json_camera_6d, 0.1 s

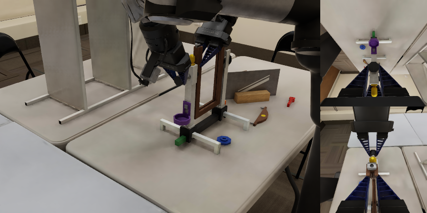R 118 -134 1091, -48 85 -21, -76 -29 58, 20. L 57 -75 1043, 28 66 70, -76 -30 58, 30. Camera 640, 0 -89 -45
{"right": {"position": [0.118, -0.134, 1.091], "rotation": [-0.429, -0.435, -0.791, -0.763, -0.294, 0.575], "gripper": 0.020}, "left": {"position": [0.057, -0.075, 1.043], "rotation": [-0.592, 0.688, -0.420, -0.757, -0.296, 0.582], "gripper": 0.030}}

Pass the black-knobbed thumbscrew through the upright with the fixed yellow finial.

{"right": {"position": [0.118, -0.133, 1.091], "rotation": [-0.429, -0.434, -0.792, -0.763, -0.295, 0.575], "gripper": 0.000}, "left": {"position": [0.061, -0.077, 1.047], "rotation": [-0.593, 0.688, -0.419, -0.756, -0.296, 0.584], "gripper": 0.000}}
